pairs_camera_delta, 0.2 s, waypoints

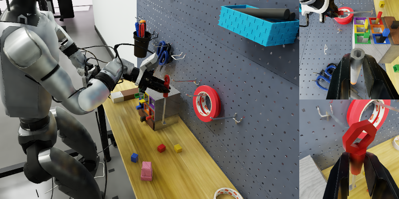R 58 -35 775, 92 40 7, -16 52 -84, 17. L -149 -79 955, 83 31 -47, -1 85 53, 15. Camera 605, 0 -84 -55

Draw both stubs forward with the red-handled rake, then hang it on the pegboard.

R: position x=-38 y=+29 z=-26 rotation rx=-7.5 ry=-5.9 rz=-10.1 grip=-17 | L: position x=-1 y=+0 z=+0 rotation rx=+0.0 ry=-0.1 rz=+0.1 grip=-15
